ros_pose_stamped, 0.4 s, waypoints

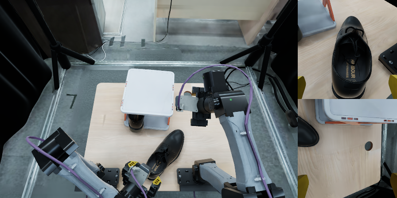R 227 -179 261, 40 18 -90, 92 -7 40, 93. L 3 9 134, 70 -52 -49, -55 -83 9, 93. Camera -110 5 892, 51 -1 -86, 0 -100 1
right_pose: {position: {x: 0.2267, y: -0.1792, z: 0.2605}, orientation: {x: 0.700, y: 0.678, z: 0.211, w: 0.078}}
right_gripper: {position: 0.0926}
left_pose: {position: {x: 0.0033, y: 0.0085, z: 0.1345}, orientation: {x: 0.831, y: -0.228, z: 0.473, w: 0.182}}
left_gripper: {position: 0.0930}

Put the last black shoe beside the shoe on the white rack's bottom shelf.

right_pose: {position: {x: 0.2446, y: -0.1899, z: 0.2729}, orientation: {x: 0.714, y: 0.651, z: 0.230, w: 0.112}}
right_gripper: {position: 0.0930}
left_pose: {position: {x: 0.0010, y: -0.0005, z: 0.1232}, orientation: {x: 0.800, y: -0.252, z: 0.514, w: 0.181}}
